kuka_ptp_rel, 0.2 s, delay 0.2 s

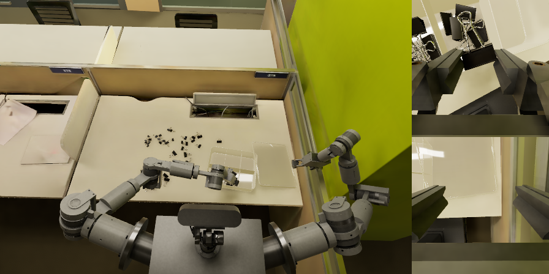R joints 128 -43 -79 -114 65 134 43, 402 -478 272, 24 3 -97, -4 -100 -4, 74. L joints 20 107 -9 -66 -49 75 -75, 377 -121 111, 22 -25 -94, -44 -89 13, 37. Camera -178 8 1437, 54 1 -84, 4 -100 1

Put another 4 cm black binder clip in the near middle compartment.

L: PTP_REL {A1 0.72, A2 0.94, A3 0.42, A4 4.84, A5 -1.64, A6 -2.26, A7 4.68}
L: GRIP(32.3)
